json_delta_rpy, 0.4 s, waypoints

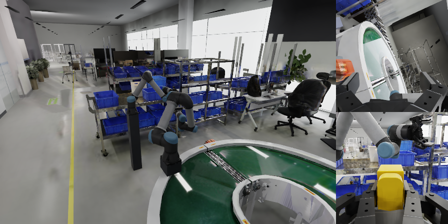R 371 6 342, 20 98 0, 98 -20 0, 30. L 583 274 439, 34 -93 -11, -33 -23 91, 85. Camera -584 -1697 1084, 42 83 -37, 89 -45 0

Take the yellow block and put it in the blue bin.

{"right": {"rotation": {"roll": 0.1, "pitch": 0.0, "yaw": 0.1}, "grip": 0.00}, "left": {"position": {"x": -103.1, "y": -125.9, "z": -55.2}, "rotation": {"roll": -8.4, "pitch": 11.6, "yaw": -17.6}, "grip": 0.99}}
